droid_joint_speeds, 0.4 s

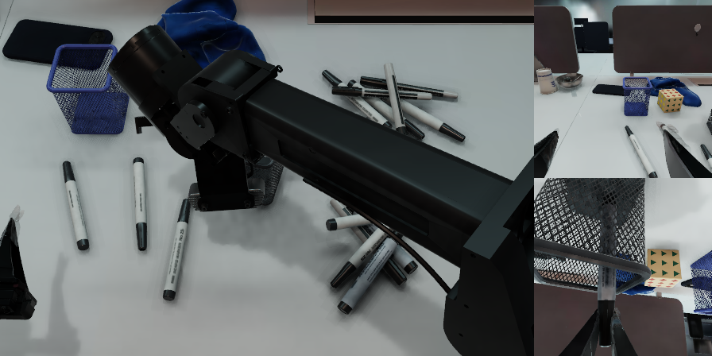R joints 50 125 115 -48 36 -144, 422 48 128, 68 -5 -73, -2 100 -9, 12. L joints 1 2 1 4 2 0, 247 291 159, 100 -3 -1, -3 -100 1, 88. Camera -24 -16 687, 53 3 -85, 1 -100 -2

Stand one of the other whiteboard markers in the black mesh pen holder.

[0.00, -0.01, -0.02, 0.02, 0.00, -0.03, 0.69, 0.00, 0.00, 0.00, 0.00, 0.00, 0.00, 0.00]
